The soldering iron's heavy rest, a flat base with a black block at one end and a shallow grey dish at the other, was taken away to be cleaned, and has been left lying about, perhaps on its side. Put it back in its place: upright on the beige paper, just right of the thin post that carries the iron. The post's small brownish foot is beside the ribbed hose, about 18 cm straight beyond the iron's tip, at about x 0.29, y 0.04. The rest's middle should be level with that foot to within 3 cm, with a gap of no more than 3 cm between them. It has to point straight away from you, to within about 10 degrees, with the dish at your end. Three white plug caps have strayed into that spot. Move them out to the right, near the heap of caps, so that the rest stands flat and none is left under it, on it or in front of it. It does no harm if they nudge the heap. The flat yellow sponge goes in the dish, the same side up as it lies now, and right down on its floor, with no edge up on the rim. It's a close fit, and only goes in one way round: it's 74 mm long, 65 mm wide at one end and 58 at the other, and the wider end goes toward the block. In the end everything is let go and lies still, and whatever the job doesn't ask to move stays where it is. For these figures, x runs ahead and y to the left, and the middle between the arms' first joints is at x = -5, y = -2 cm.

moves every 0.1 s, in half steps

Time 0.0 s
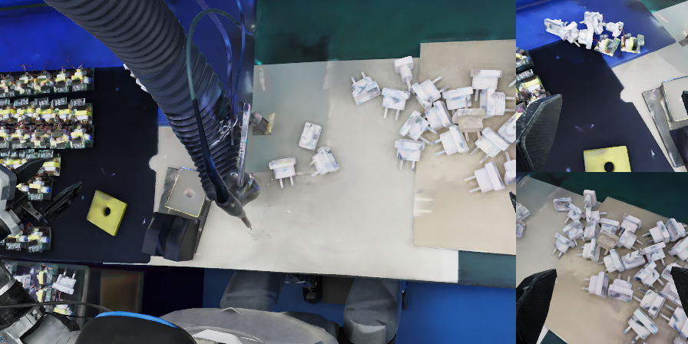C570 R535669266461558571590507543083e523654202 L364670277544559568586494449083e368659211

R473512508496492496500 L491524483496496502500
R447522518491484493500 L483548467494494504500
R432530523489480493500 L477558460495492508500
R428532524487478491500 L475554462497492512500e510504451
R425534522487478491500e505492514 L475556460495492512500e508498451
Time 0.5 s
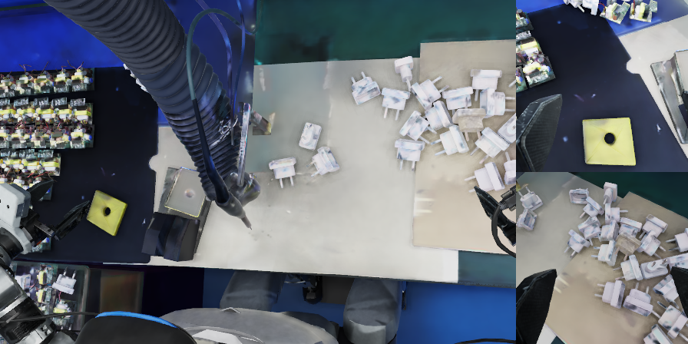C570 R524674270456564563585506553083e523655204 L359682269537565566589495455083e370662205

R427534522487478491500e507490517 L481552461496494506500
R421532522489478493500 L481554465498494504500
R422534524489478493500 L477560460494492506500
R425532522489478491500 L475562458493492509500e512502471
R427534520487478489500 L474564454491492509500e510500473
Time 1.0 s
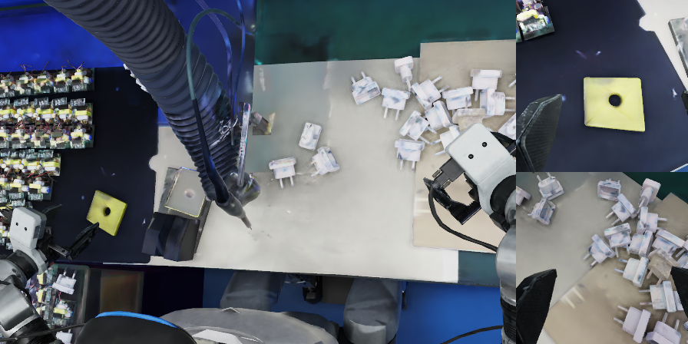C570 R507680276451572550575505566083e523654211 L355695260530570565592498460083e373663198

R427534520489478487500 L477564456493492509500
R431536519489480487500 L481560459494492506500
R433536519489480485492 L486540471494496504500
R429538519489480487492 L491518485
R431536519491480487495 L498506494
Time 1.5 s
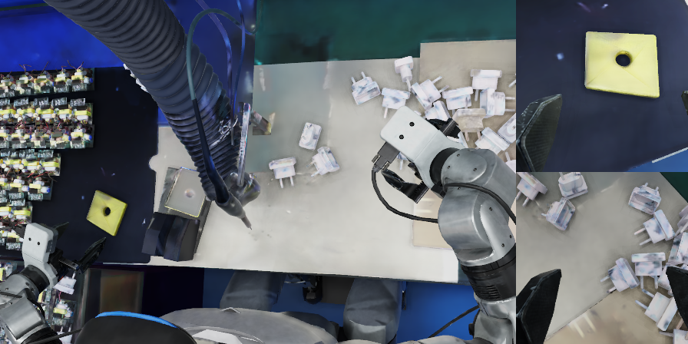C570 R492686281451579536563504577075e521655223 L352704254526573563593499464083e375664195

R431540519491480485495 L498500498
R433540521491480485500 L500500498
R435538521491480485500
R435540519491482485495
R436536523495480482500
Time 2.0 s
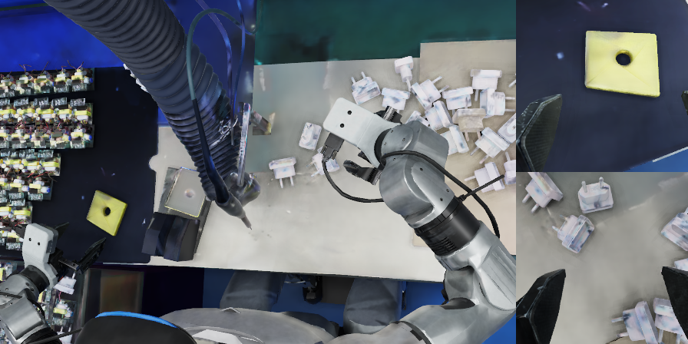C570 R476694286454586524551503586068e514657236 L351705254526573563593499464083e375664195

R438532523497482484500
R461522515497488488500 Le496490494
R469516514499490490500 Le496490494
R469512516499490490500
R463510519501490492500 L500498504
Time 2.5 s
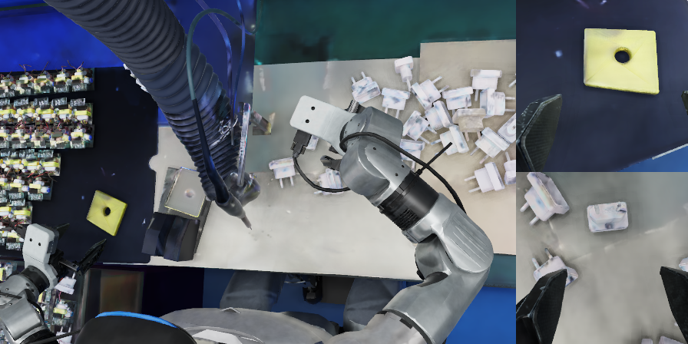C570 R467699288459590517543503590067e506657244 L352705254526574563593499463083e374663195

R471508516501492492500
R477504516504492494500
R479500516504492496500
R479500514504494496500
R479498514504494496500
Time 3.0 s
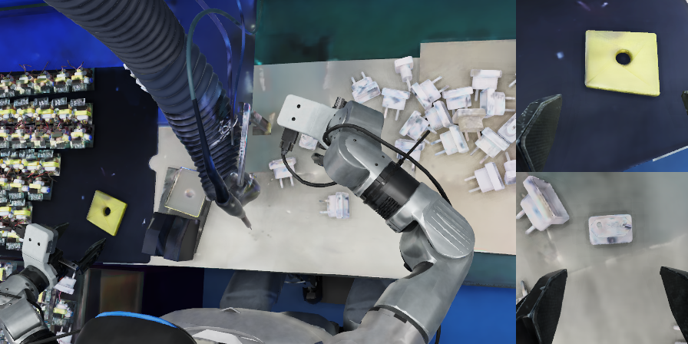C570 R463701290462591514539503592067e502657248 L351705254526573563593499463083e374663195

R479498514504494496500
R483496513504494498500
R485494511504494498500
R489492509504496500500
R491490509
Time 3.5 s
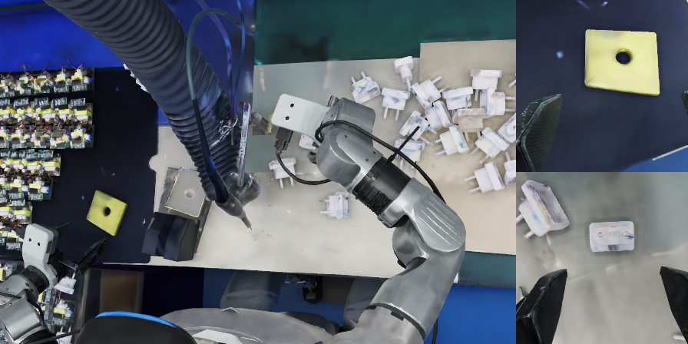C570 R462702290463592512538503593067e500656249 L351705254526573563593499463083e374663195

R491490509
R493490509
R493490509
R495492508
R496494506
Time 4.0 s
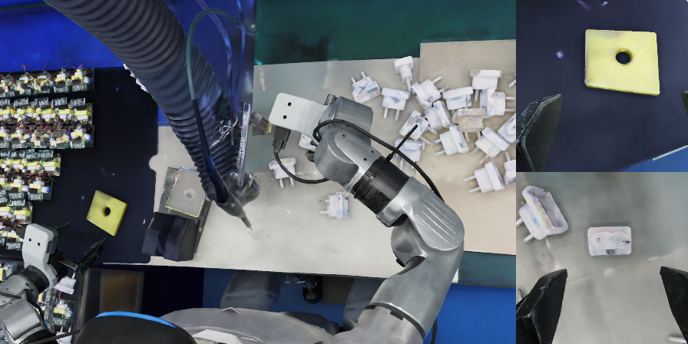C570 R461702291463592514537501593067e500656249 L351705254526573563593499463083e374663195

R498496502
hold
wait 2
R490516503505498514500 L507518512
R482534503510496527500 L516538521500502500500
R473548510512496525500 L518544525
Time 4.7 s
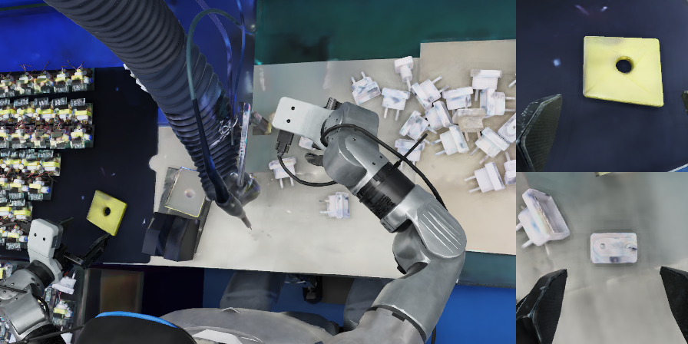C570 R459706291455588515535502594067e500659247 L353707257526572564593499463083e374664196

R467546515509498515500 L513542517
R477532512504498506500 L509526509
R490530507 L506520506
R492530503 L506516506
R490524499 L506514506
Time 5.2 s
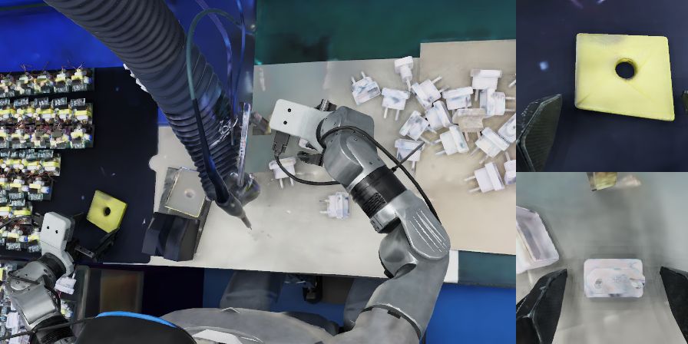C570 R454712293450585518535501594067e496663246 L354712259526573563593499463083e375667199

R500514500 L504512506
R500506498500500498494 L504510504500502500494
R498502498500500498494 L504506502500500500494
R498502496500498498488 L504506500498500500488
R498502496500498500488 L504504500498500500488
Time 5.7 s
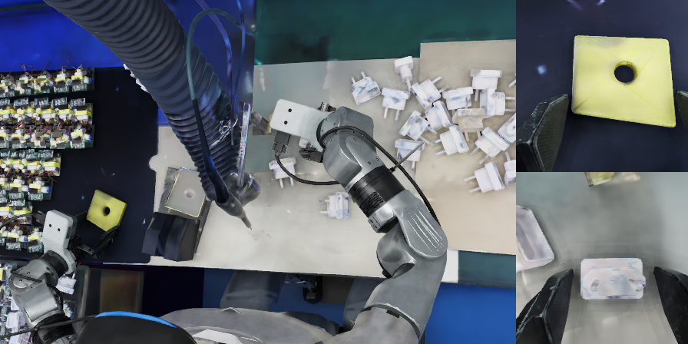C570 R454713294451585518535501594055e495663246 L355713260526573563593499463072e375667200

R496502496500498500488 L502504500498500500488
R498500498500500500488 L502504498498500500488
R500502498498500500488 L502504498498500500494
R500502498498500500488 L502504498500500500494
R500502498498500500488 L502504498500500498494
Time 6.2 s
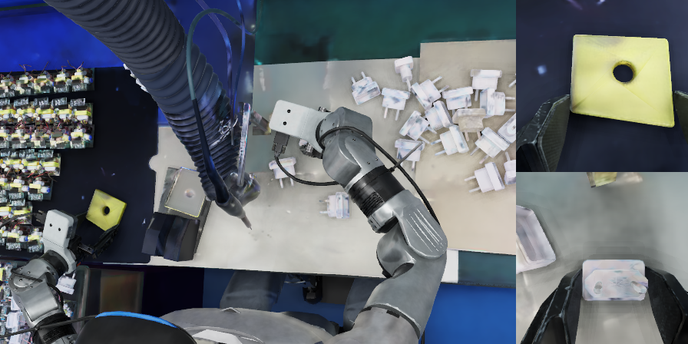C570 R454713293451585518534500594043e496663246 L355713260526573563593500462070e375667200

R500502500500500500494 L502504498500500498504
R500502500500500500494 L502504498
R510474495500500500494 L502482498
R519450490500500500504 L502460498
R513452491 L500460500
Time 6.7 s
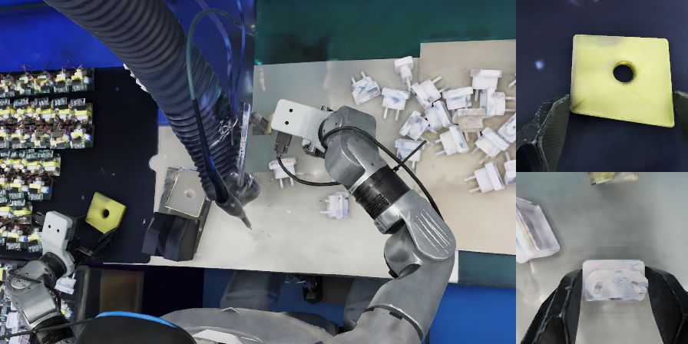C570 R456709293452586518534500594043e498662246 L355711259526575561593499463070e375666198

R502474496 L499468510
R498490500 L499484508
R502494504 L498488506
R502494504 L498490506
R502494504 L498490506
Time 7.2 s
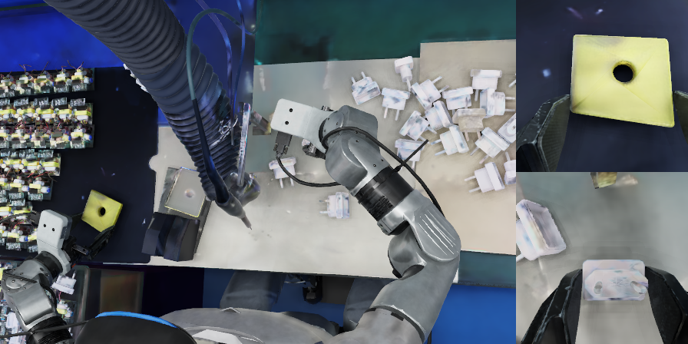C570 R457707292452586517534500594043e499662246 L355709260526574562593499463070e375666198

R500496502 L498492504
R500496502 L498494502
hold
hold
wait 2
R527504488500500500506 L512500503498510502506
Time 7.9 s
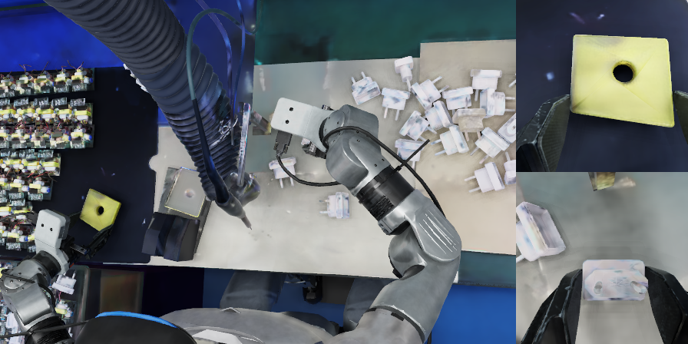C570 R457707292451585518535500594043e500661245 L355708260526573563593499462070e374665198

R554506476 L523498508498520502500
R556506472 L527500510496524500500
R552502474 L529502508496524500500
R558502475 L529502508494526500500
R557504480 L527502506496524500500
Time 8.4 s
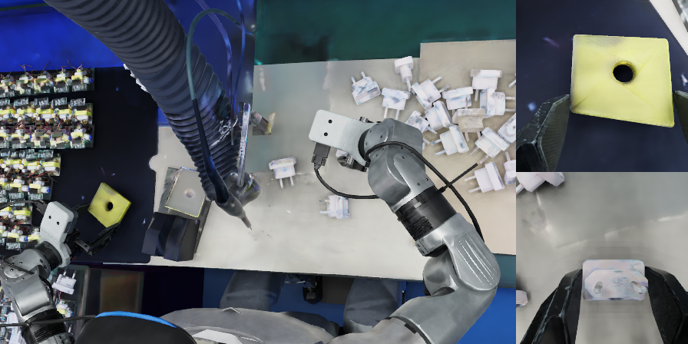C570 R472709287452586518535500594043e509661238 L360706262537574557585499447070e373664201

R558502494 L527500510496528502500
R563502505 L531500512494530500500
R549518506 L533496515494534502500
R524534502 L535496513494536502500
R508528497498500500514 L531494514494536502500e481478534
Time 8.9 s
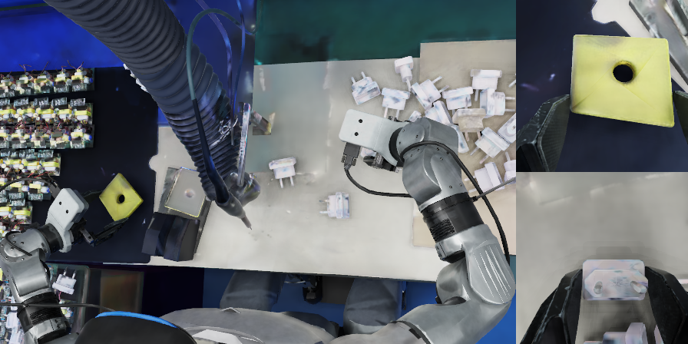C570 R480711287450585518534501594045e512660235 L367704266548575545569499428070e370663207

R508518495498500498514 L529492516494536502500e481474538
R508508495498500498509 L528486520496536500500
R506504496 L529490518496534496500
R512474493 L521492514496532498500
R515444493 L519496509494530500500e493480541
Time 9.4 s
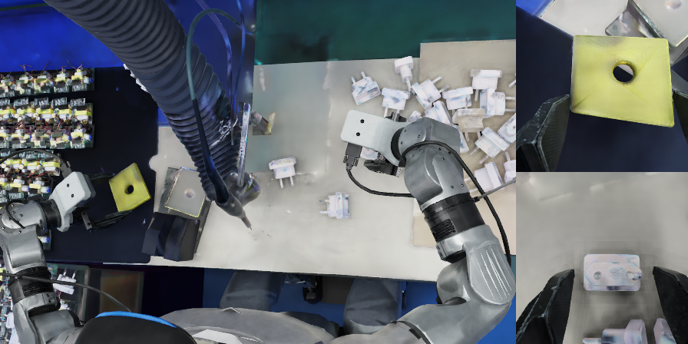C570 R482709287451585517534500594056e513659235 L373701270558576529548498412070e368659216

R512440493 L512500505494524502500e492476531
R488446477498486496500 L516500505494526500500
R475448462495474490500 L521498510496528500500
R467470440495470486512 L517498509496530502500
R464500425495474488512 L512502501494528504500
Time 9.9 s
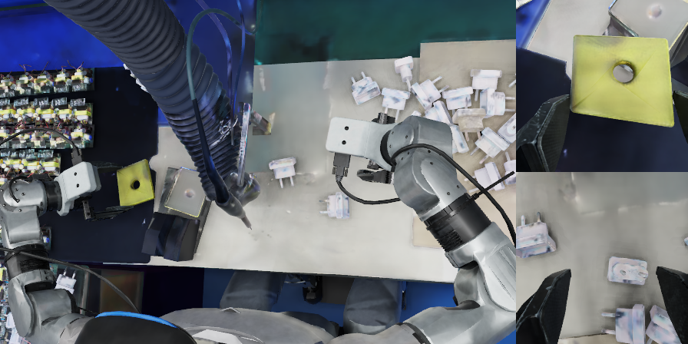C570 R478698280453588509520500598064e517654235 L376699272561577515528497404070e367656224

R468516420495478488507 L510504499496524504500e502486532
R474524424499480488500 L514504499496524504500
R479528431499480488500 L516500503498522502500
R483530439499482490500 L514500505498518500500
R488526453501486490500 L510500501496514500500
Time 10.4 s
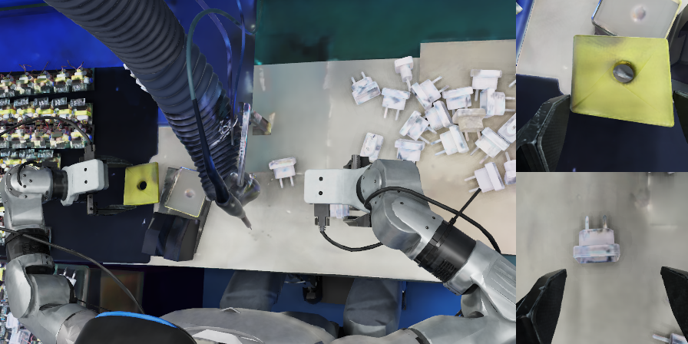C570 R471701265457590501504501600068e518655231 L379699273561579504511496401070e368653230

R496520470499492492500 L514500501496520502500
R503512486 L520498502498528502500
R506508496 L522496502498532504500
R504506498 L518500499496528502500
R504506498 L514502495496522502500
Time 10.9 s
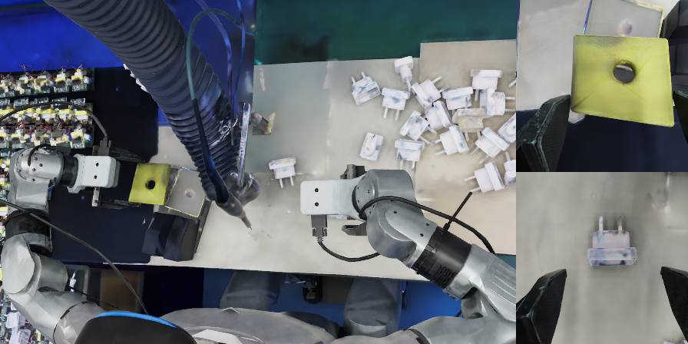C570 R471703263459591500502501600068e518656230 L384698273559580490489496401070e369649237

R504506498 L512502497498518502500
R504506498 L512502497498518504500
R502504498 L514496503500518504500
L512496503498516502500
L508498501498510502500
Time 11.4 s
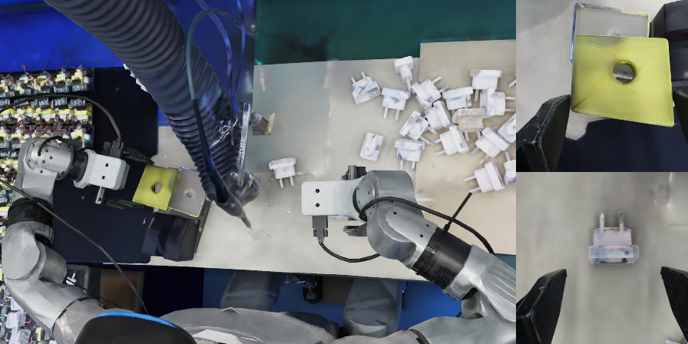C570 R471703262460592500502501600068e518656230 L387698272556581481475494403070e371647240

hold
hold
L499498508
L497496510
L499498508
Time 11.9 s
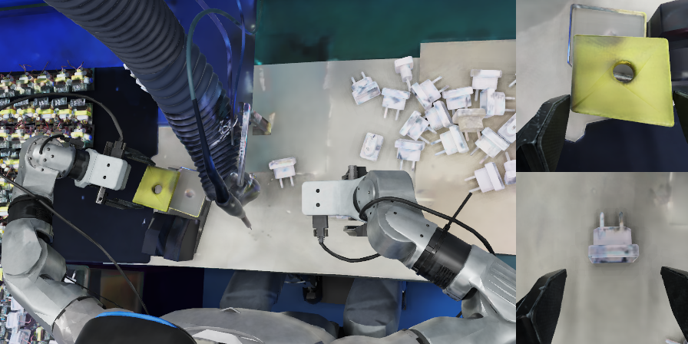C570 R471703262460592500502501600068e518656230 L387698272555581480474493404070e371646241

L500498506
hold
hold
hold
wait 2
R488518501 L510508499500500502500
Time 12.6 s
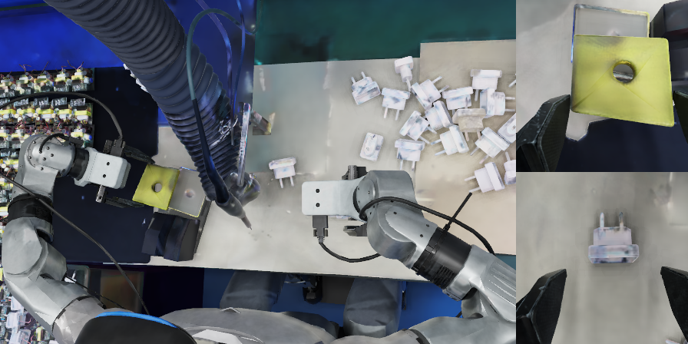C570 R471704262460592500502501600068e518656230 L387698273555581481475494403070e371646242

R476536502 L520516496500502506500
R476544504 L526524494499506510500
R484542503 L521526492497506512500
R490532503 L523526492499504508500
R492526501 L525526488498502506500
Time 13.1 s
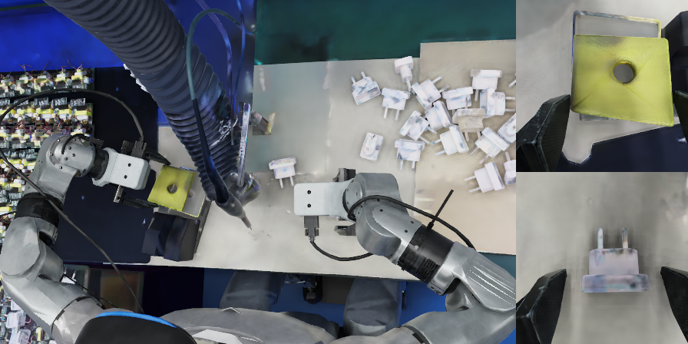C570 R466712263460592500502501600068e514661231 L393702272551583479473493404070e371646241

R496514500500500500495 L521522490
R498506500500500500495 L511520491
R500500500500500500492 L504514494
R498500498500500500492 L504510496
R500500498500500500492 L504508500
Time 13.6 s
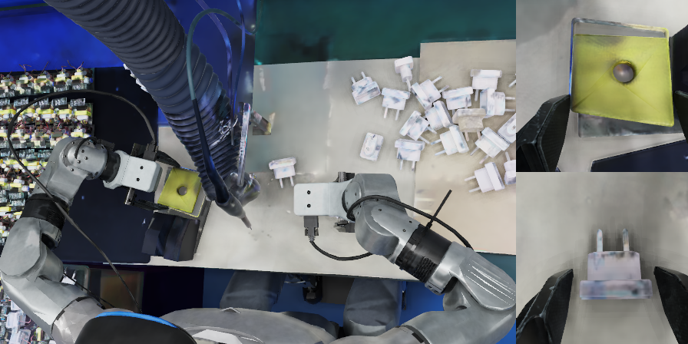C570 R466713263460592500502501600057e514662231 L396705272551584479474492404070e371646241

R500500500500500500492 L504508504
R498500500502500500492 L504508506504502500500e505496510
R498498500502500500492 L502506506508502499500e500492504
R498498500500500500492 L506506504512500495500
R500500498500500500492 L506506500514498495500
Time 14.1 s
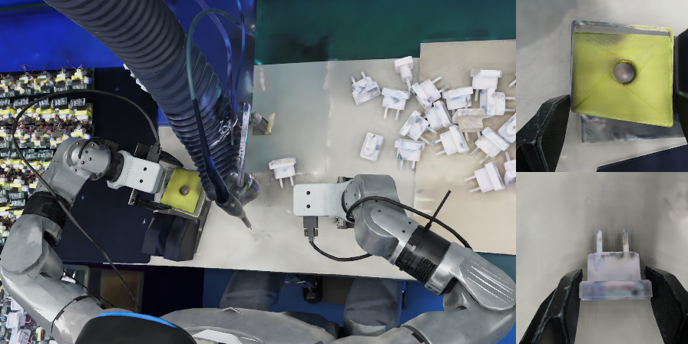C570 R466713263460592500502501600044e514662231 L397706272551584481472496404070e371645242

R500500500500500500492 L510504497510500495500
R500500500500500500495 L512504495506500498500
R500500500500500500495 L510504495502500496500
R500500500500500500506 L508504495500500494500
L502506498497500492500
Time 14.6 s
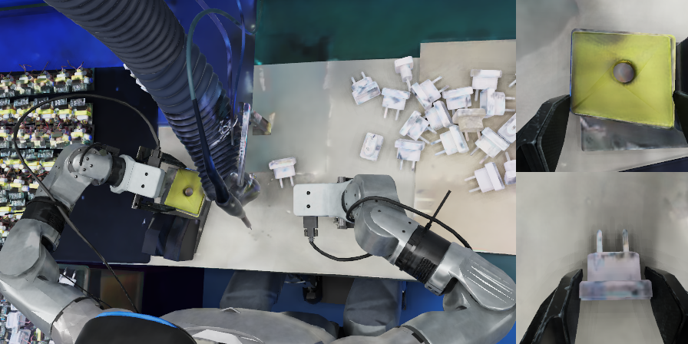C570 R466713263460592500502501600043e514661231 L398706271554583484472500404070e370645240

L502506498497500490500
R508474499 L500508496497500492500
R516448499 L498506496
R512452501 L500506498498500498514
R504474502 L500506500498498498508
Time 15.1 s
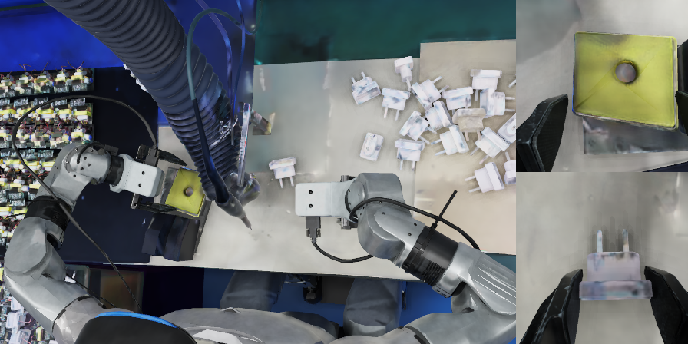C570 R468707263461592500502500600043e516659231 L399706272558580484472501404076e371647241

R498492502 L500506498
R500496504 L500508494
L496496494
L494482496
L490468499496500500505
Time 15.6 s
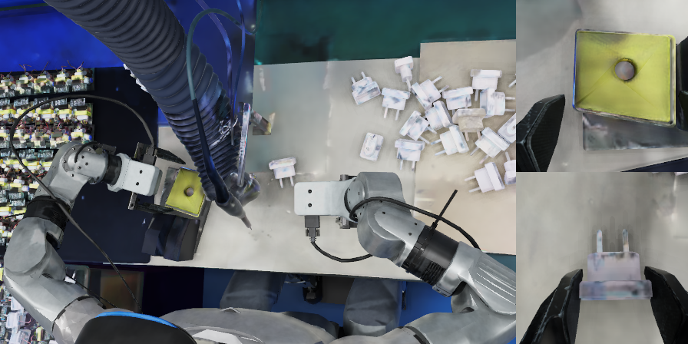C570 R468706263460592500502501600043e516659231 L397705272558580483473500404079e371647241

L488458503498500500505
L488462505
L490468503
L492474503
L492476503
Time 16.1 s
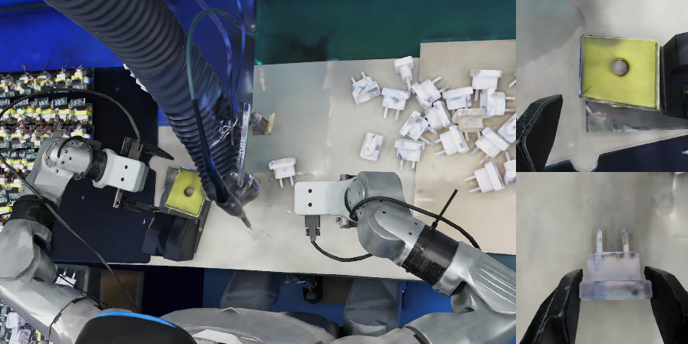C570 R468707263460592500503501600043e516659231 L395698272557580482472499404082e370643240

L494478502
L494480504
L494480504
L494480504
L494486502
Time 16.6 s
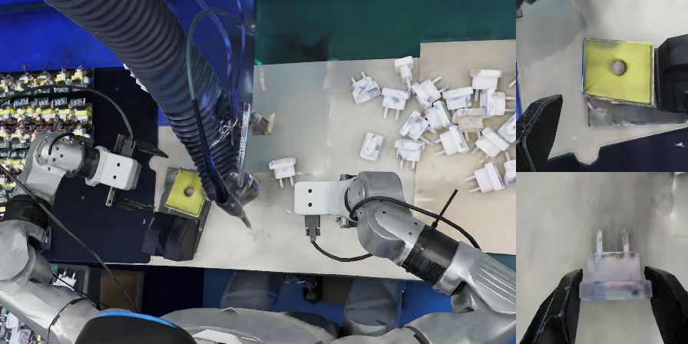C570 R468706263460592500503501600043e516659231 L394694273558580482472498404082e369641240

L496492502
L498494502
L498494502
L498496502
L498496502
hold
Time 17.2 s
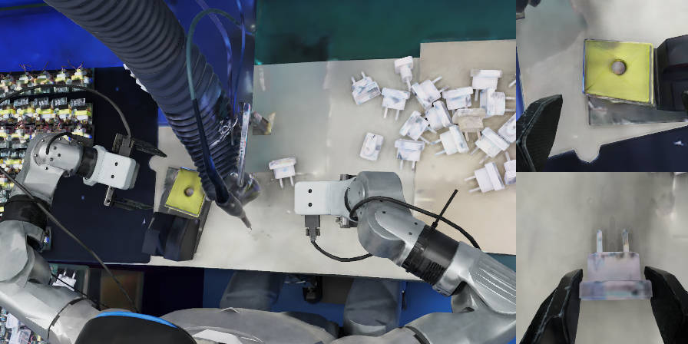C570 R468706263460592500503501600043e516659231 L394694273558580482472499404082e369641240

hold
hold
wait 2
R525502514500488500500
R552506530500476500500
R559506534500472502500
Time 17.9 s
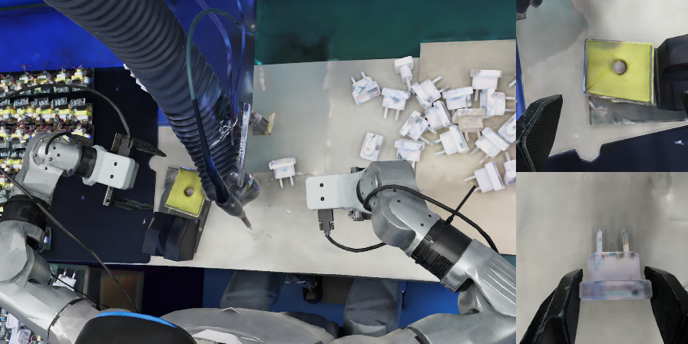C570 R474707266461592497495501600043e517656231 L394694273558580483472499404082e369641240

R559504532500470504500
R564504529500472504500
R569502531500474502500
R548518520500484502500
R525534510500492500500
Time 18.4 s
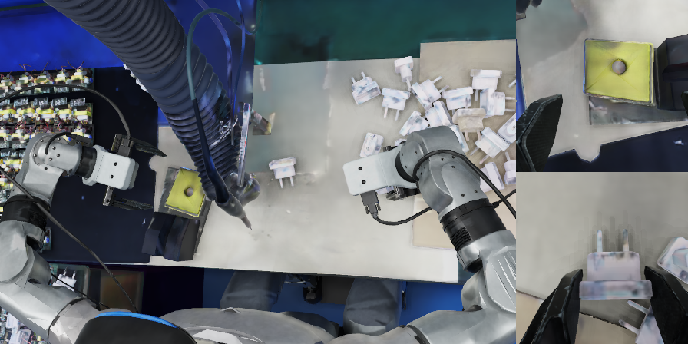C570 R485709272460591490477501597043e518653233 L394694273558580482472499404082e369641240

R508530501500496500514
R506516498500498498514
R504504498500500498509 Le502490504
R502498498 Le502488506
R506470500 L500500494500490498500
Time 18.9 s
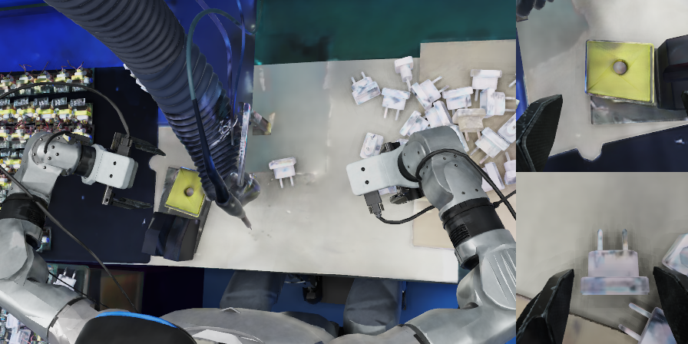C570 R486711272461591490476501597056e517654234 L394693273558580483472499404082e369639240

R510440501 L501500490498478496500
R504440504 L504496494500480496500
R467458494497506516500 L508496493498478496500
R437474485494510529500e504496494 L508496493500474494500
R445482486496510524500e504496496 L506498494500480496500
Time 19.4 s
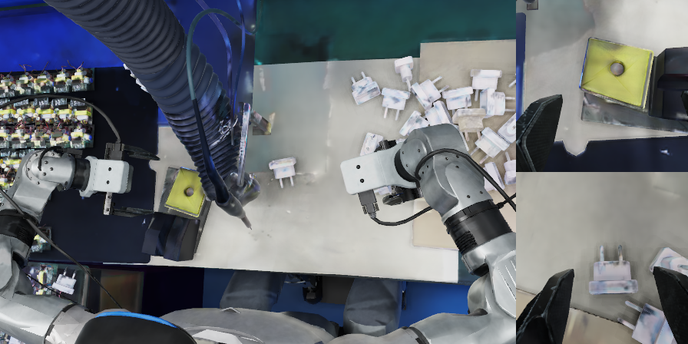C570 R482702271454588490479501598056e519652233 L394692271562578493490499401082e367636235

R440494497494508523519 L506498496500480496500
R431504509494508523519 L506498498500480496500
R423506516494508523511 L504498494500478494500
R425510520496510520500 L506500494500478494500
R429510521495510518500 L506498494500476494500
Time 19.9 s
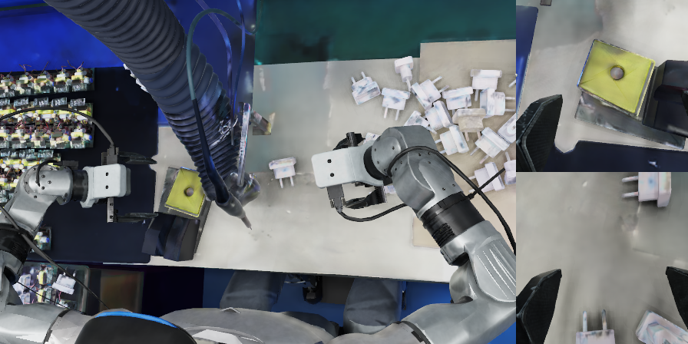C570 R467703273440579490484500599075e515656236 L394692270564577503505500400082e365633230

R429510521495508518500 L504498494500478496500
R455506515497504512500 L504500494500484496500
R465506513497504508500 L504502498500492498500
R465504511499504508500
R461504511499502510500
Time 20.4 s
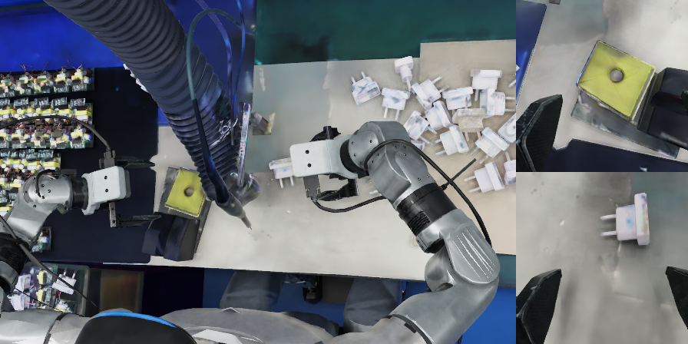C570 R457705276433574491487501599075e509660240 L395692269565576508513499401082e365631228

R469504508499502508500
R473502508499502508500
R476500506498502506500
R478500506498502506500
R478500504498500506500
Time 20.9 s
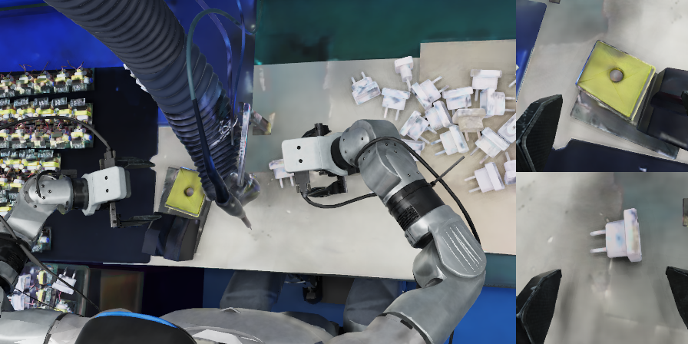C570 R452706278430571492489501599075e506662241 L395692269565576508513499401082e365631228

R476500504498500506500
R478498504500500506500
R484498501
R490498501
R492498499
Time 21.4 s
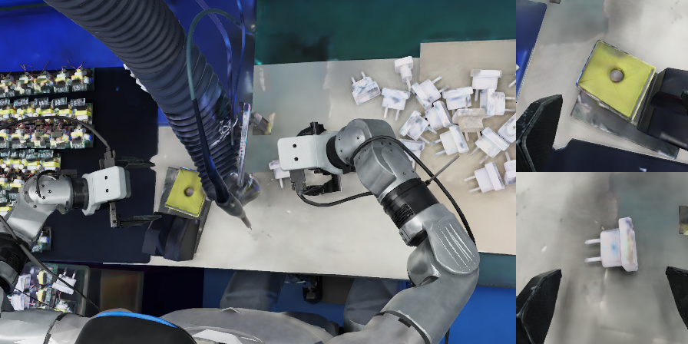C570 R450706279429570492490501600075e504662242 L395692269565576508514499401082e365631228

R492498499
R492496499
R492496499
R494496498
hold
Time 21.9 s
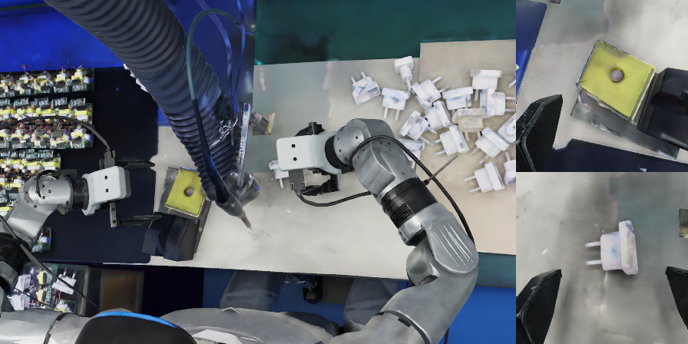C570 R450706279428569492490501599075e504662242 L395692269565576508514499401082e365632228

hold
Le495518488
Le490540473
L503488512506504500500e489562463
L503468538518504501500e493572462
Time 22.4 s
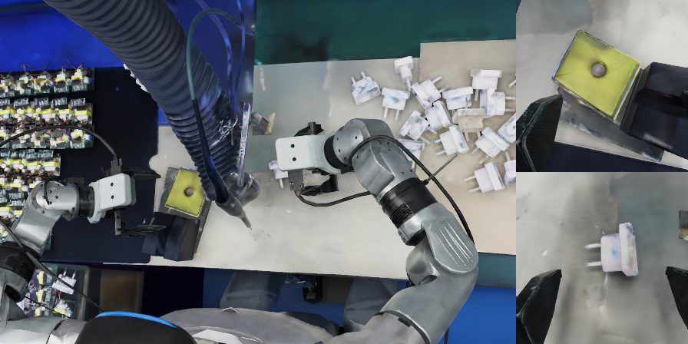C570 R449706278428569492489501599075e504662242 L395695266566575505514494401082e364638224

L495466540520500502500e499576466
L489484517508498505500e508578471
L485504491496494504500e514586473
L481512481490492503500e520584474
L479510486492490503500
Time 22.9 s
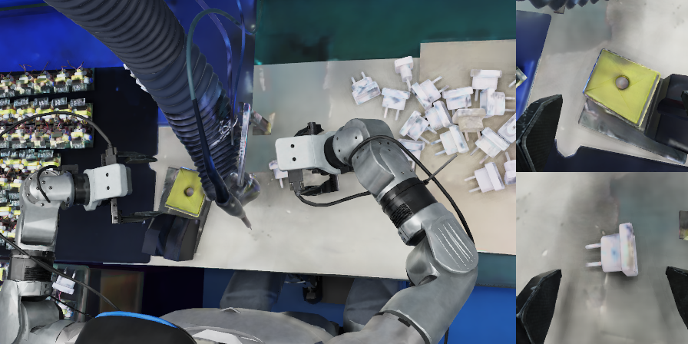C570 R449706278428569492489501599075e504662242 L396691271566575509511502401082e365652221

L485510489494490500500
L493508488494494498500
L499506492496496496500
L500504494
L500504496
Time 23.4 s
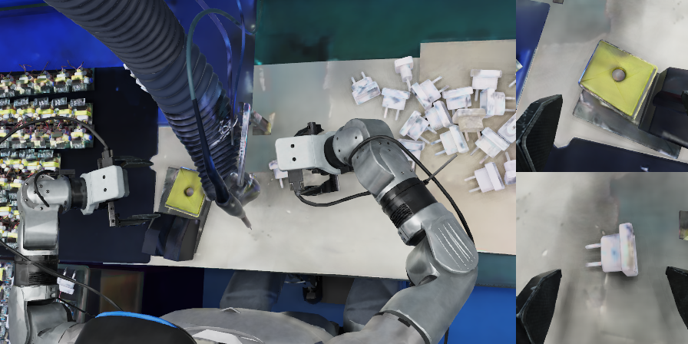C570 R449706278428569492489501599075e504662242 L394692270565575509514500401082e366656219

hold
hold
hold
hold
hold
R486516497500498500500 L502500496500486498500
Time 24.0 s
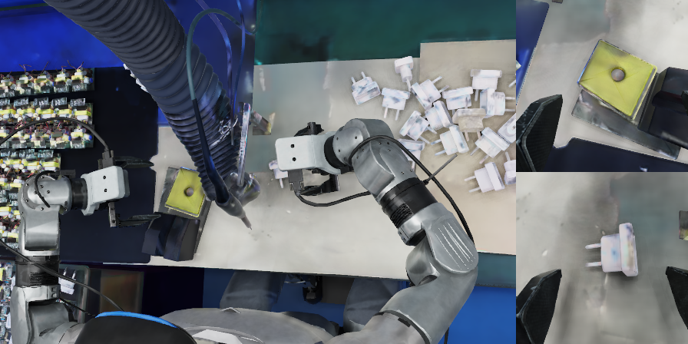C570 R449706278428569492489501599075e503663242 L394692269565575509515499401082e366656218

R469532494500496500500 L501500490502472496500
R465538495 L503496490504464494500
R476540498 L508488497507462491500e496484452
R484530499 L506488498507462491500e498486452
R488526499 L506490496505462492500
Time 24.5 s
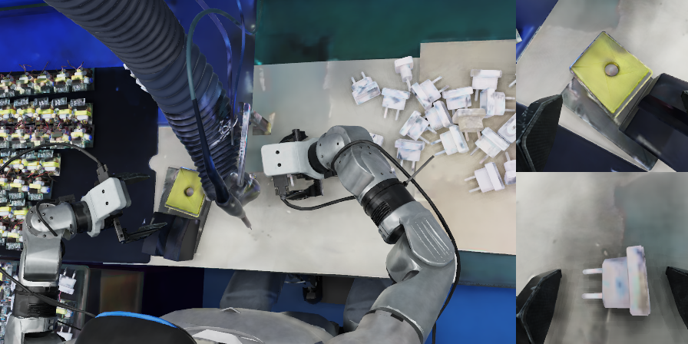C570 R442712277427568490488501599075e498665243 L394693266563573526541498409082e366654207

R498518500502500496494 L506488500508460493500
R502510500500500496494 L506492496506460494500
R504506500500500498488 L504494494506462496500
R504506500500498498488 L503496492506462496500
R504506500502498498488 L503498490506462496500
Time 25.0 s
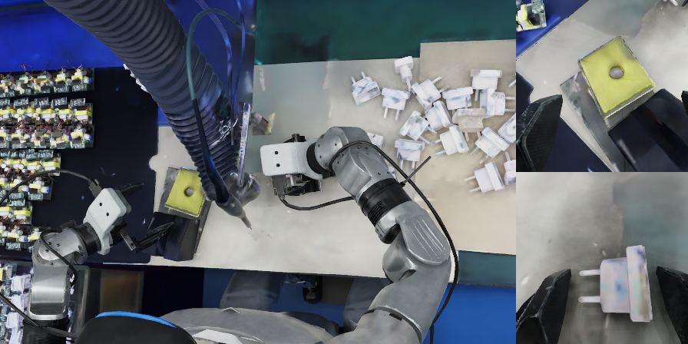C570 R441713278427568491488501599059e496666243 L395692264554570547566499425082e370657197

R502504500502498498488 L503498488506462494500
R502502498500500498488 L503500488506462496500
R502502498500500498488 L503502486504462496500
R502502500500500500488 L505506484504462496500
R502502500500500500494 L505508484504462496500
